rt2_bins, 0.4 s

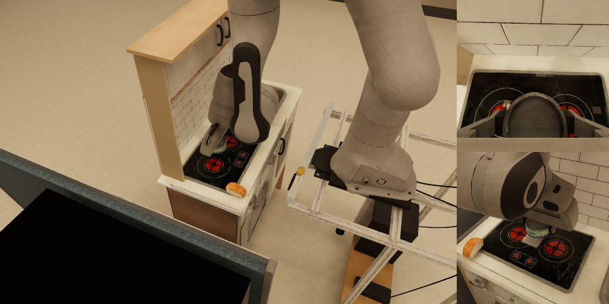R 423 30 118, 22 2 -98, 2 -100 -1, 65. Camera 96 663 825, 28 -63 -73, -91 -41 0

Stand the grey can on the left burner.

0 122 153 125 128 128 128 56
